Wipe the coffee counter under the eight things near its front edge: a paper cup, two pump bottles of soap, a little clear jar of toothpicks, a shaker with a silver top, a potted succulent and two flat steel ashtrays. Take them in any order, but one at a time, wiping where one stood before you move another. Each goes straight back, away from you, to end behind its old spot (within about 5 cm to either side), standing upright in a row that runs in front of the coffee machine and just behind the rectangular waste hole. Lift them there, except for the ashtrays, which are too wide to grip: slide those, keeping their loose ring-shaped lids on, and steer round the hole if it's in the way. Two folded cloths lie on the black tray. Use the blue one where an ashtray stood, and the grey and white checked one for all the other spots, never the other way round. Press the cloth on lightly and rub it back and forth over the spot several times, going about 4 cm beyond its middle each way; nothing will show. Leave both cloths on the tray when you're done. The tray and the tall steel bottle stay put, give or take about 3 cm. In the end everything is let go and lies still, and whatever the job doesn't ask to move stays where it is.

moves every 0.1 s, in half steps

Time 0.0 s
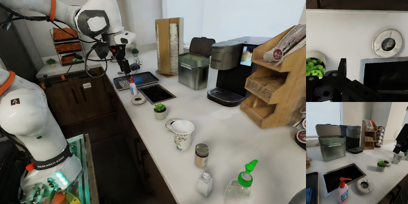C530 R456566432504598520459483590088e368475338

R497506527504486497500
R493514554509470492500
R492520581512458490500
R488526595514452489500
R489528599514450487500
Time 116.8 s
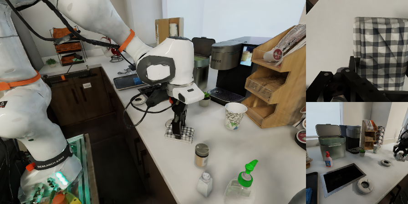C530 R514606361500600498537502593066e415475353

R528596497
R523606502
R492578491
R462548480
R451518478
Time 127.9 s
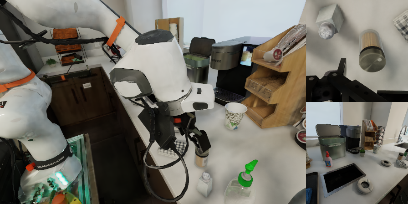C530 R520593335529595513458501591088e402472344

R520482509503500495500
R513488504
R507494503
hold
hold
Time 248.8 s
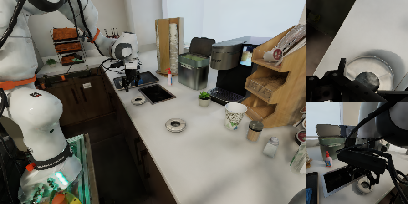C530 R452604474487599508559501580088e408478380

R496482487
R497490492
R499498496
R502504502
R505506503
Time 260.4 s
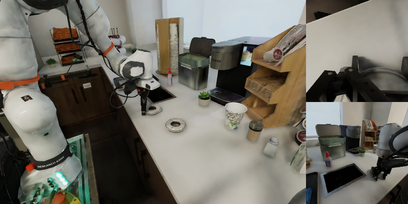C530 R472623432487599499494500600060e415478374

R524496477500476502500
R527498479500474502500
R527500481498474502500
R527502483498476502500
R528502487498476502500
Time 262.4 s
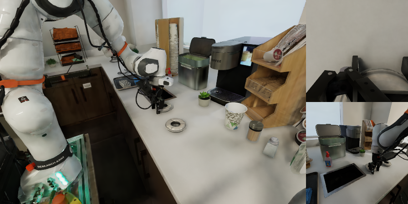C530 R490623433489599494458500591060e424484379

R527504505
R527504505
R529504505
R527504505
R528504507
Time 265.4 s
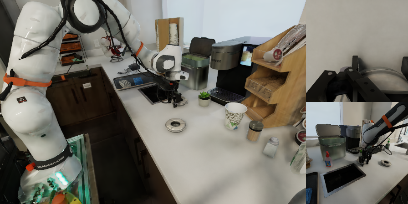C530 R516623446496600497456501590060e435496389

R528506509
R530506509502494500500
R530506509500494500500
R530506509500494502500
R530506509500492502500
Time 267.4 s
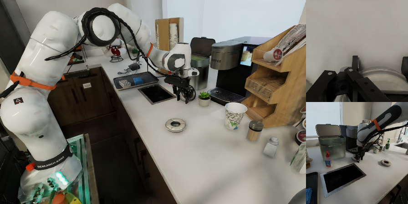C530 R533623454501600499429501571060e444507392

R527506517502470502500
R527506517502470502500
R526506520502470502500
R524506522504470501500
R524506522504472501500
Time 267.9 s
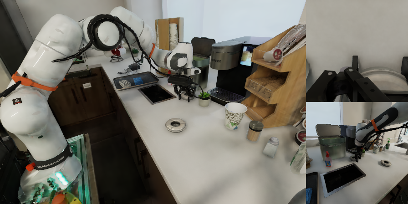C530 R537623458502600500418501557060e447510392

R520506523504470501500
R518508523504470501500
R517508525504470501500
R517508525504466501500
R517508527502464502500
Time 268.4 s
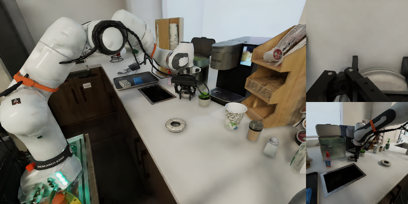C530 R539623462502600502409501541060e449514393

R517508525502464502500
R513508528504468501500
R509508529505474503500
R505508530505478503500
R503508530505480503500
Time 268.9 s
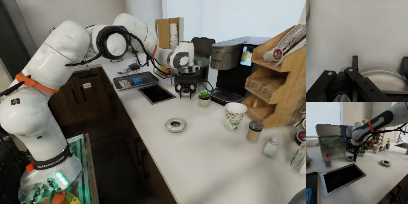C530 R540623466502600503403501525060e450517394

R501508528505482503500
R499508527502486502500
R497508527502492502500
R495508527502494502500
R491508530
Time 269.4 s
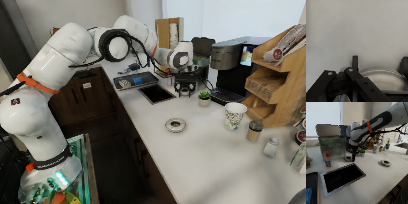C530 R539623470502600503402501519060e450519395

R491508530
R491508530
R491508528
R490508526
R492508526
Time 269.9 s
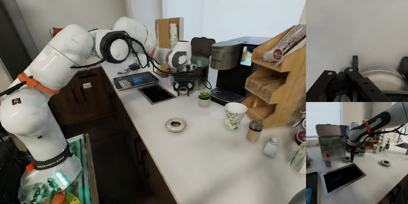C530 R538623474502600504401501517060e450521397

R492508526503502504500
R494508521
R495508515
R496508511
R497508509
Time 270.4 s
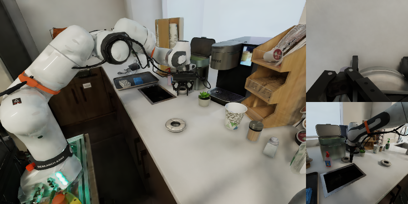C530 R537623476502600504401501516060e450522397

R497508509
R497508509
R497508509
R497508507
R497508505
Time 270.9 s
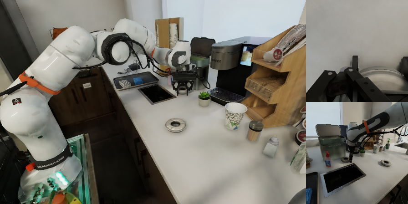C530 R537623477501600504402501517060e450523398

R498508502
R498508500
R498508500
R498508500
R498508500
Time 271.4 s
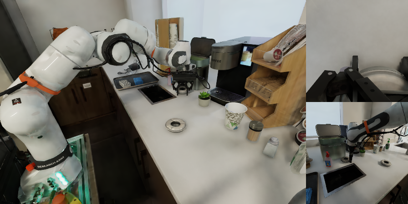C530 R537623477501600505402500518060e450523398

R498508500
R496494489500500500528
R494482477500500500528
R494454475500500500526
R495422474502500500517
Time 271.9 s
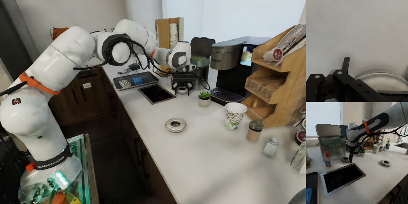C530 R537623477500600505402500519084e450522397

R483398487504496499508
R465384498504494499500
R441402512504490501500
R423424524505488503500
R414448529505488503500
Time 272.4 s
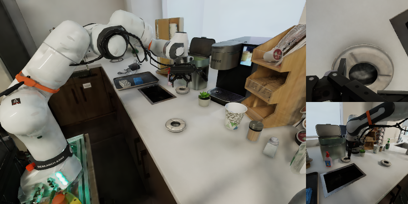C530 R533611482501600508401499516088e448516396

R411462534504488501500
R413468536506488501500
R416466539508488499500
R418464539510490498500
R419462539510490498500
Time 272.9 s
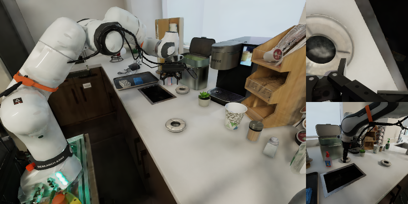C530 R517610494498599512400497507088e444512398

R419460539510490500500
R421460538510490500500
R421462538512490498500
R423462538512490498500
R421464538512490498500
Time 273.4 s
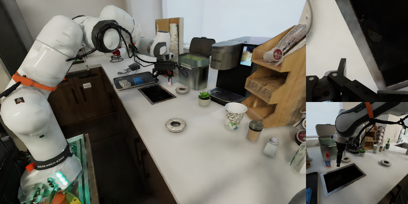C530 R504608505495598518400495501088e440510400

R421464538510490498500
R423464538509490496500
R423464538509490496500
R424464540511490496500
R424464540511490496500
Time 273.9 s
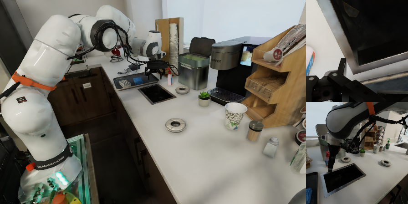C530 R490606517494597523400495493088e437509402

R425464538511490496500
R425464538509490496500
R427464537509490496500
R428464539509492496500
R428466541511492496500
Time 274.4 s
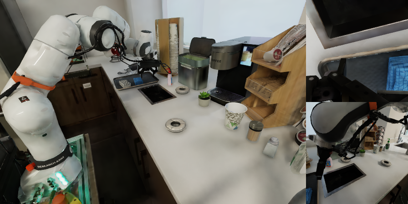C530 R478604526492596528401496487088e433509405

R428468543511490496500
R450472527509494496500
R456476524508494497500
R461478523508494497500
R464478525508494497500
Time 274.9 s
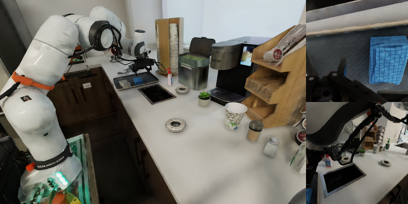C530 R467602534491595531402497482088e430509407

R473480519508496497500
R477480518508496497500
R481482518508496497500
R482482515508496497500
R484482515506496497500
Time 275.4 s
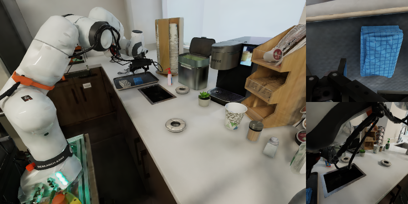C530 R461602538490594534402497479088e429509408

R484480515505496495500
R486480515505496495500
R487478517507496495500
R491480516507498495500
R496480513505498495500
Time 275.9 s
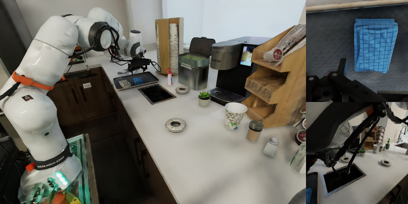C530 R458601540490593535403498478088e428509409

R499482508
R503482506
R505482505
R505482503
R502484502
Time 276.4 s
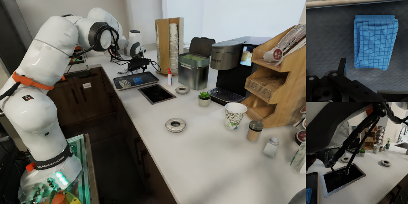C530 R458600541491593536403499478088e428509409

R502488500
R503490495
R503492493
R503494491
R501496492
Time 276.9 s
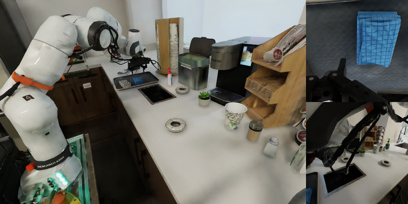C530 R459599542492593537402501478088e427509409

R497500492
R495502493
R495504493
R495504493
R497502492
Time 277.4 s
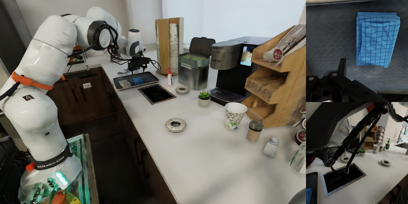C530 R458599542492593536403500477088e427508409

R497500494
hold
hold
hold
hold
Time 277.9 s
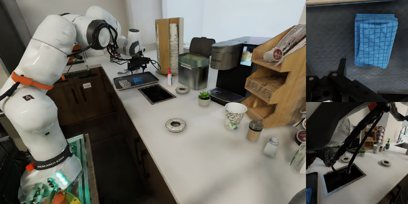C530 R458599541492593536403500477088e427508409

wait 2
R500526512
R496550521
R495568529
R494576538
R497572543
R503550542
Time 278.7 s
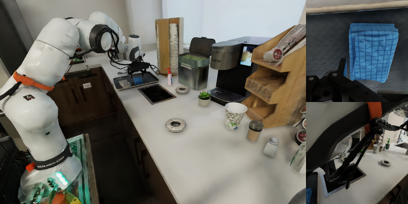C530 R456609541491593535403499477088e427512411

R505538542
R509530541
R509528539
R509530539
R509530537
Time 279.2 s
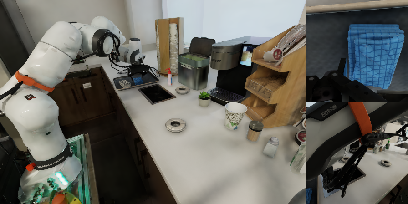C530 R455613543490593535403498477088e427515413

R509530537
R508530535
R510528535
R510522531
R511516528
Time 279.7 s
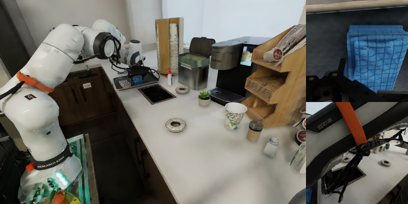C530 R455616545490593535403498477088e427519415

R511512527
R511510527
R510512525
R510510523
R512506520
